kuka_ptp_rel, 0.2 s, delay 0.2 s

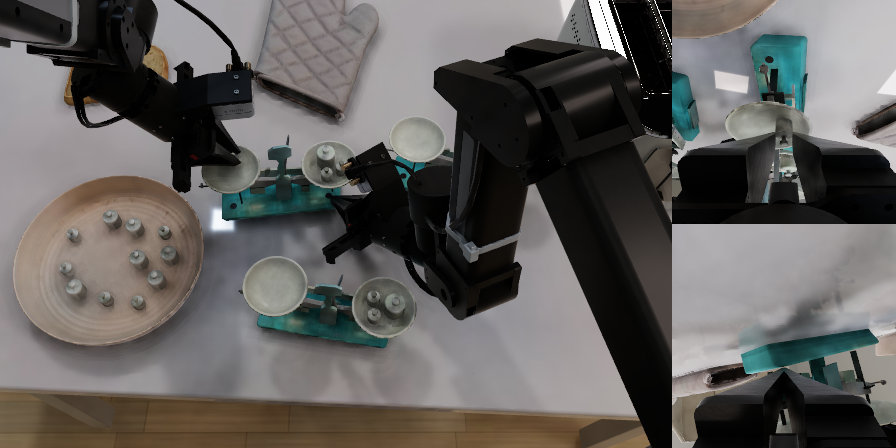R joints 21 160 55 78 -21 1, 398 -18 30, 62 64 -45, -61 76 22, 0. L joints -7 135 86 -32 36 78, 421 110 112, 2 -56 -83, 100 6 -2, 14. Camera 3 4 711, 47 -3 -88, -4 -100 1

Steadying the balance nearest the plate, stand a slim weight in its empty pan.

L: PTP_REL {A1 -0.02, A2 0.13, A3 0.14, A4 -0.14, A5 0.05, A6 -0.07}
L: GRIP(28.1)
